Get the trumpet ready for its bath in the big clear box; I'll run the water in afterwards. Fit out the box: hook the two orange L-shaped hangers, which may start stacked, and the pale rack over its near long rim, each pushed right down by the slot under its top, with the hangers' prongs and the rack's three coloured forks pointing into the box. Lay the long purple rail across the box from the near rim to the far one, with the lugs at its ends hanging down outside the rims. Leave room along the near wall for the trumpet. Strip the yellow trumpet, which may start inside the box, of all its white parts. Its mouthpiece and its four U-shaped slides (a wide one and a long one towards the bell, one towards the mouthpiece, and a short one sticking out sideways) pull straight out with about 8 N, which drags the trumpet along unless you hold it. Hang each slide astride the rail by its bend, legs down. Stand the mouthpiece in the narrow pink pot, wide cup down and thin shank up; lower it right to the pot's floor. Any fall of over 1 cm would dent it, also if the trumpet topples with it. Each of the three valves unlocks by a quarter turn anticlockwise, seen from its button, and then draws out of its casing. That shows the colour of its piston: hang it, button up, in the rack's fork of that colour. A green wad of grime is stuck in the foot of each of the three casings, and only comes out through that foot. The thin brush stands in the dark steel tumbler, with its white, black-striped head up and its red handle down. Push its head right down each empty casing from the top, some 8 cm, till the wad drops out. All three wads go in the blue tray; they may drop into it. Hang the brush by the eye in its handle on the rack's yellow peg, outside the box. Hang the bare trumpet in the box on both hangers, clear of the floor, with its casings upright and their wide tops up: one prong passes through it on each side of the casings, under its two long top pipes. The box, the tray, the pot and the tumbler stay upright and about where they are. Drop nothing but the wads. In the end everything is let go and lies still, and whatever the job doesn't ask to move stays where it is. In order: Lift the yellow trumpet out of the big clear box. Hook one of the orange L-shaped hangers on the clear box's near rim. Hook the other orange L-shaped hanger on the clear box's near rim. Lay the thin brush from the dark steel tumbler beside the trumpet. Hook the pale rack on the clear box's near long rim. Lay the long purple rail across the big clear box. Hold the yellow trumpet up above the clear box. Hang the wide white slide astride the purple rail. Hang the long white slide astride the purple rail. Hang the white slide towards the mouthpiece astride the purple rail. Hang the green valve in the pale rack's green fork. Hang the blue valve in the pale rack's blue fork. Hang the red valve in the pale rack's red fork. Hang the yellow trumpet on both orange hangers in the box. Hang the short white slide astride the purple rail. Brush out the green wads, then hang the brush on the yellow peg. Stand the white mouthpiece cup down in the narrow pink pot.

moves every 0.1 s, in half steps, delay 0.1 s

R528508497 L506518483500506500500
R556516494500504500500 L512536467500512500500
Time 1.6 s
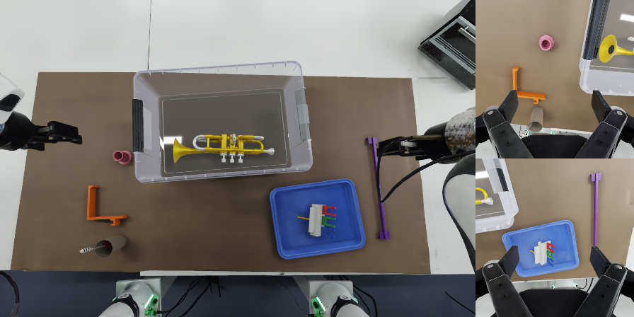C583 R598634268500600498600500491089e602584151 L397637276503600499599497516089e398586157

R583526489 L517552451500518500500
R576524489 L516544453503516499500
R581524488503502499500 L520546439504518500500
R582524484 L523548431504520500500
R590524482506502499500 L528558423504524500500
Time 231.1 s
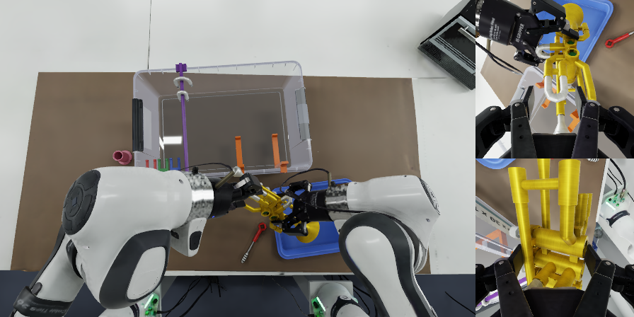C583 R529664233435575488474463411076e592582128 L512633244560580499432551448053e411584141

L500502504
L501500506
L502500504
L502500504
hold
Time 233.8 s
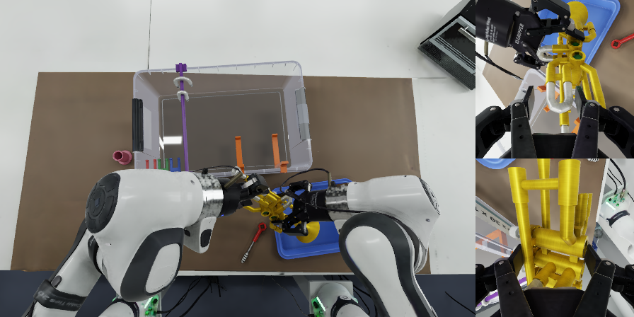C583 R529664233435575488474463411076e592582128 L516637244561579500432553448053e411584143

L504516498
L501512498
L499508497501496506500
L499508497501496506500
L499508497501498506500
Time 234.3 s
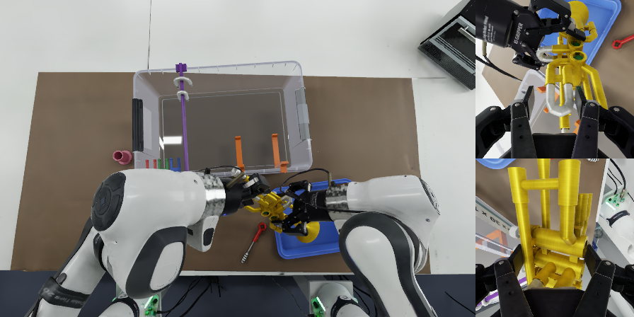C583 R529664233435575488474463411076e592582128 L517639244562579500433553448053e411584144

L499508497501498506500
L498506499
L498504499
hold
L496500502
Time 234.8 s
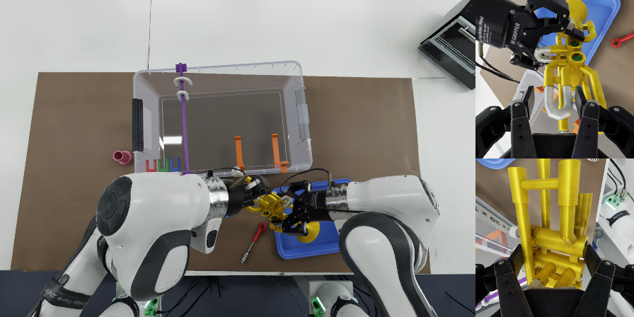C583 R529664233435575488474463411076e592582128 L518640244560580501432552448053e412584144

L496500502
hold
hold
hold
L501500498500500500460
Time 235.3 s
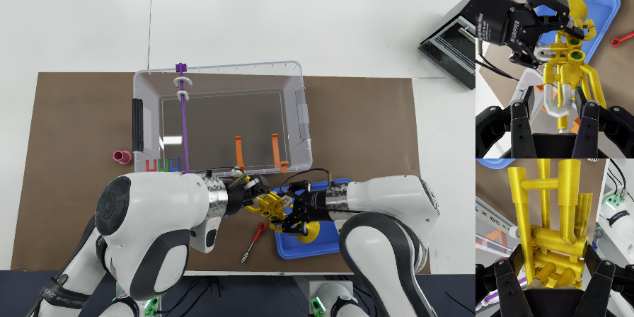C583 R529664233435575488474463411076e592582128 L517640244560580501432552448053e411584144

L501500498500500500460
L498500499500500500460
L500498500500500500464
L500498500500500500465
L500498500500500500465
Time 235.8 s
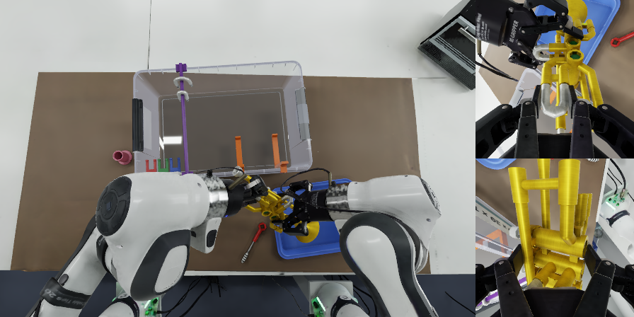C583 R530664234435575488474463411076e592582128 L517640244560580501432551448035e411584144

L500498500500500500465
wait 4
R502504497 L495494504
R506508494 L491492506501498498490
R512512493497500501490 L486488510
R515516491 L481484514503496499490
R519520489 L479480518
R523524486 L475478520504496500490
R523524486 L474476521504496500490
R527528484496500500490 L470474524506494499490
R530532483 L467470529506494499490
R531532482 L465470528506494499490
R529530481 L468470524504496500490
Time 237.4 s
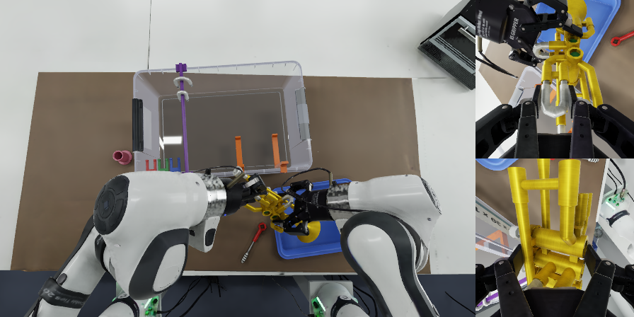C583 R531665234434574487474462411076e592582128 L516639245560580502433552447035e411584144

R521520482 L478476512
R515510488 L487484499502502501490
R514502493503500499490 L489490491499504502490
R514500493 L489492488497506501490
R514500493 L487492487496506502490
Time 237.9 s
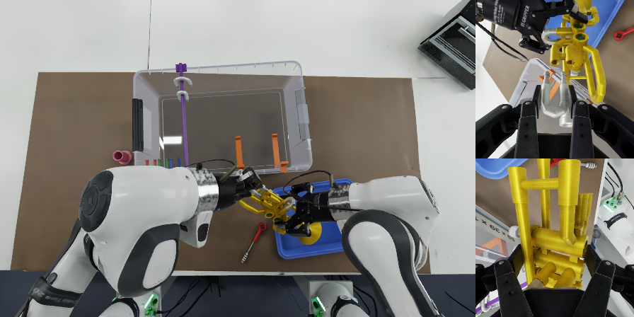C583 R532667232434574486475461411076e592582129 L514637248560580504434553447035e411584144

R514500493 L488490490497506501490
R514500493 L488490492
R514500493 L490492493
R513500491 L490492493
R511498490 L491492492
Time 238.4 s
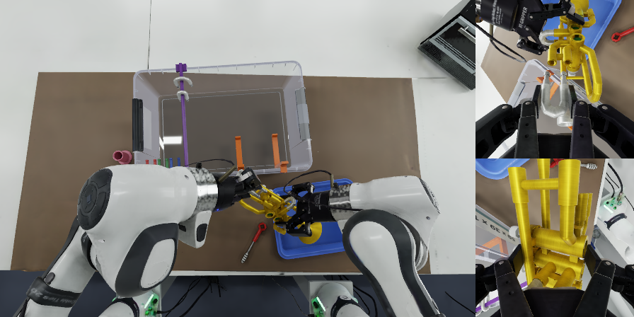C583 R533668232434574486476461411076e592582128 L513637248560580503433552446035e411584144

R508498491 L492492495
R504496493 L493494496
R502496497 L495496497
L499498497
L502498497
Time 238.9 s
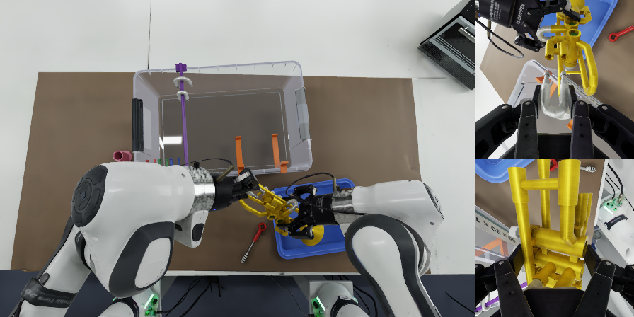C583 R534667230435574487475462411076e592582126 L512636247559580501432551448035e411584144

R500502504 L503500495
R500502504 L504502498
R500502504 L502502497
R498502503
R498500503
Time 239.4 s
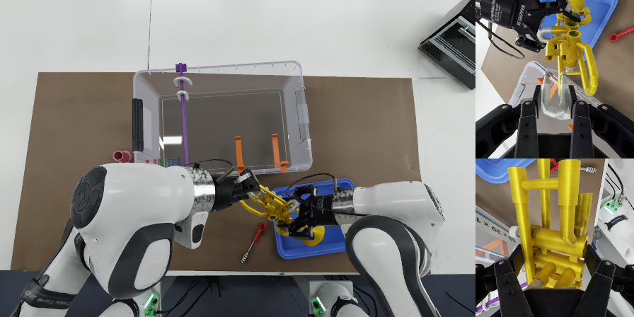C583 R534667230435575487475462411076e592583125 L512635247560580501432552448035e411584144

R496500502
R496500502
R496500502
R496500502
R496500502
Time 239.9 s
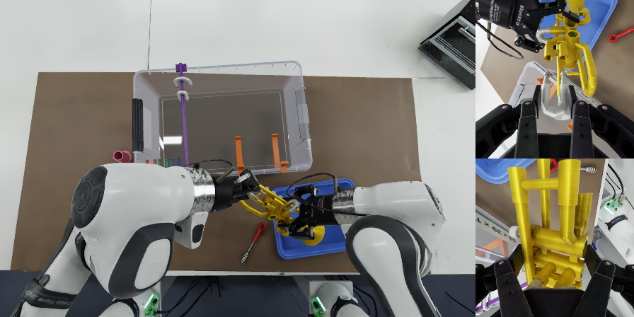C583 R534667230435575487475462411076e592583126 L512636247560580501432552448035e411584143

R496500502
R498500503
R498500503
R498500503
R498500503 L483484522504500505490
R498500503 L465468539508500510490
L451454554512500515490
L441446562514502519490
L438444567513502520490
R498498503 L439448568512502522490
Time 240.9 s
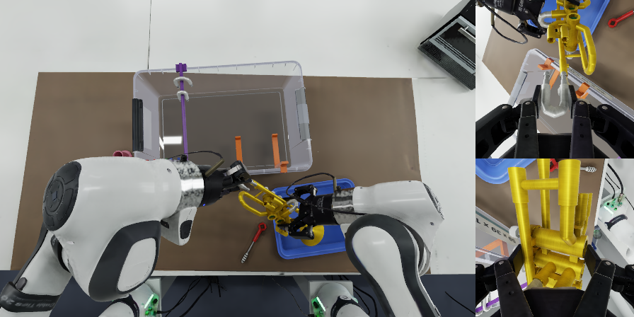C583 R534668230434574487475462411076e592583126 L505630253556583507430552451035e410584144

R498498503 L440456575512502522490
L441462581511504524490
L445466586511504524490
L443474592513504525490
L443480596514504526490
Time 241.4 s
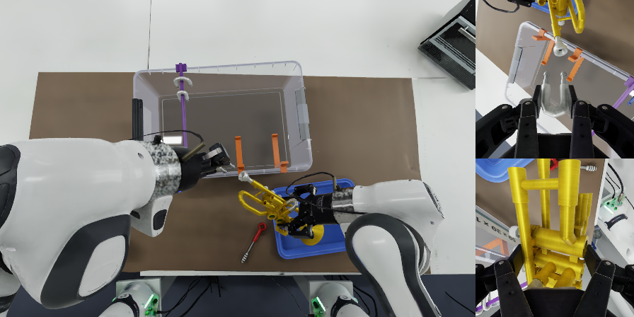C583 R534667231434574487475462411076e592582126 L493621263543589516422546458035e409584147

L444486595513504525490
L443500596514506526490
L439510599517508530490
L446518591516510527490
R492472502510498499490 L452532586514510526490
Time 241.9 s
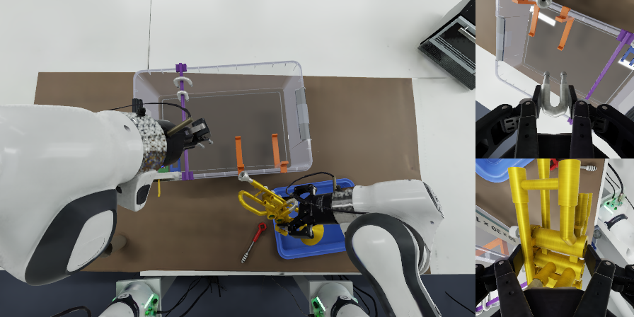C583 R534667231434574487475462411076e592582126 L481619276529592526414537466035e409586155

R482442503518494502490 L456542583516510527490
R475418503527492503490 L456550586519510526490
R469402497533488504490 L462562585519510526490
R467398488536488504490 L464576582519510526490
R468400484538486503490 L466584575517510525490
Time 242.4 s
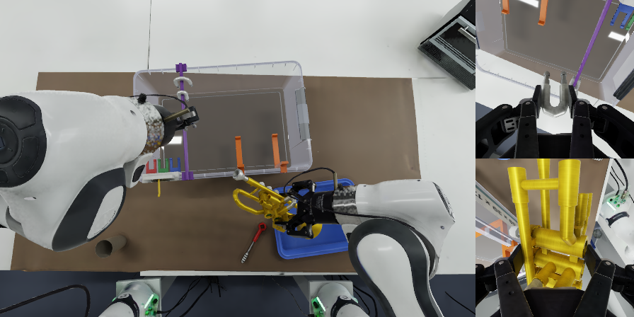C583 R530658234433574492479470407076e591583124 L471626287516593534407525475035e408587159

R469410482538486503490 L472590570517512525490
R469418485538486503490 L473594564515512524490
R470428490538488503490 L475594560516512522490
R472436496540490504490 L480596556515512521490
R471442500542490505490 L481598555513512520490
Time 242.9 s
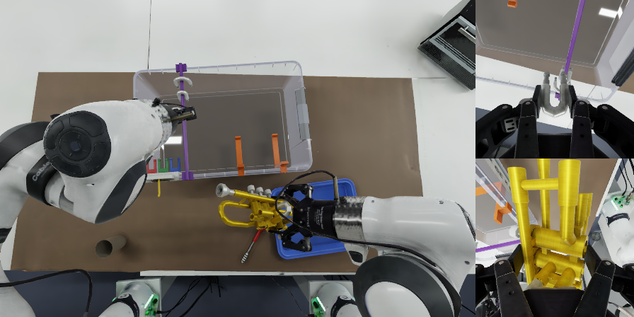C583 R523643233432573500489489401076e590584116 L464641296505591541402514482035e407588162

R471448500542490505490 L485598552513512520490
R471454500540490504490 L486600551511512519490
R471458500540490504490 L490602548512512518490
R471462500540490504490 L493602548511510516490
R467464500546488506490 L504576538510506511490
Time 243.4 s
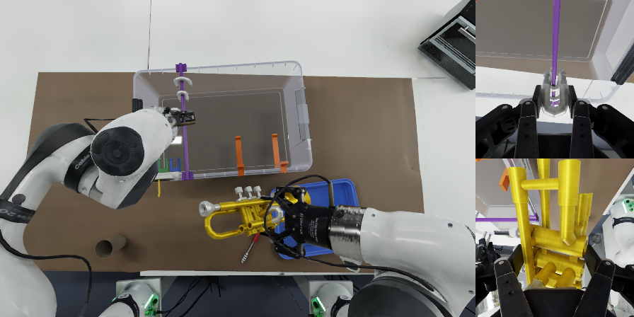C583 R516635234429570508497509400076e590585112 L458657302498588547401503490035e407589165

R463466502552488508490 L512548529506502506490
R460474500555486507490 L518524524506500502490
R461484498557486508490 L518512521506498502490
R464494496558486506490 L518510521506498502490
R466500497558488506490 L516510520
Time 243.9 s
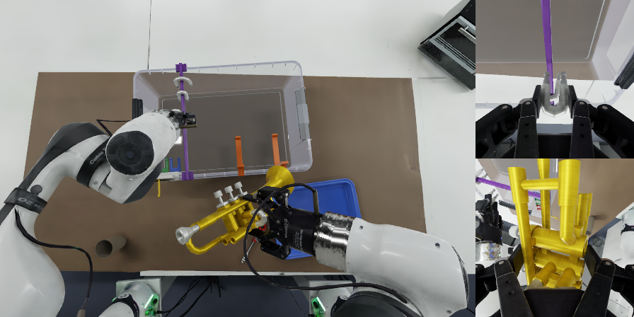C583 R505630236423561518507537407076e591586110 L457664304496588548400499493035e406590168

R469504497556488505490 L517512518
R468506498556488505490 L512510518
R467506500556488505490 L506506516
R466508502556486505490 L501500513
R481508504541492503490 L500498507
